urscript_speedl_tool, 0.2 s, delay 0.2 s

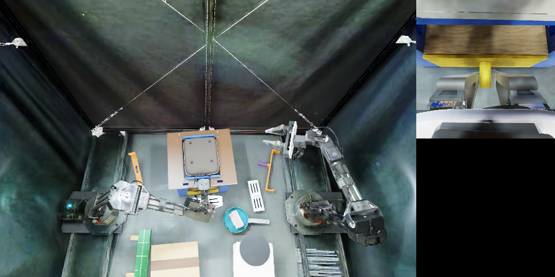R 261 931 474, -86 42 28, 31 1 95, 40. L 2 1189 288, -6 82 56, 99 -1 11, 14. Camera 1238, 2 90 45, 100 -2 0

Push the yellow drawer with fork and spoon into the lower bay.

speedl(in_tool([-0.052, -0.030, 0.008, 0.06, -0.14, -0.06]), a=5) # right
rq_move(87) # right
speedl(in_tool([-0.021, -0.001, -0.013, 0.00, 0.01, 0.01]), a=5) # left
rq_move(143) # left
